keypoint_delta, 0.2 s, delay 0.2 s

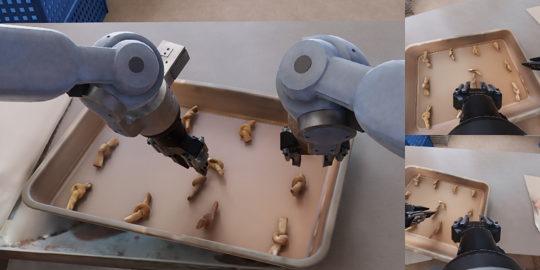R 104 608 560, 5 90 44, 99 -1 -10, 34. L -81 647 604, 19 94 29, 83 0 -55, 34. Camera 705, -7 69 72, 99 11 0

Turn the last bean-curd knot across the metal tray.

R500500500496499501505499501 L502533509507500496501500503
